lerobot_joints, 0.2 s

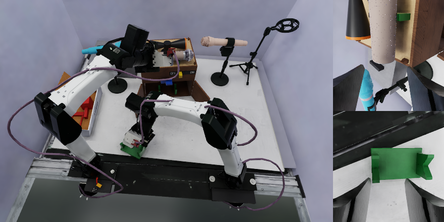R joints 64 119 97 -61 -39 -94, 113 113 96, -53 36 -77, 38 91 16, 46. L joints -32 93 98 -42 -6 62, 411 104 310, 73 -33 -60, -67 -12 -74, 57. Camera -188 -13 849, 53 2 -85, 7 -100 2
{"right_j1.pos": 64.0, "right_j2.pos": 119.1, "right_j3.pos": 96.8, "right_j4.pos": -61.0, "right_j5.pos": -38.8, "right_j6.pos": -93.7, "right_grip.pos": 53, "left_j1.pos": -32.1, "left_j2.pos": 92.6, "left_j3.pos": 97.8, "left_j4.pos": -41.8, "left_j5.pos": -6.3, "left_j6.pos": 62.2, "left_grip.pos": 66}

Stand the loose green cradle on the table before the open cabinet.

{"right_j1.pos": 64.2, "right_j2.pos": 119.5, "right_j3.pos": 96.9, "right_j4.pos": -62.2, "right_j5.pos": -39.6, "right_j6.pos": -94.1, "right_grip.pos": 53, "left_j1.pos": -32.3, "left_j2.pos": 92.5, "left_j3.pos": 99.3, "left_j4.pos": -41.9, "left_j5.pos": -6.7, "left_j6.pos": 61.7, "left_grip.pos": 67}
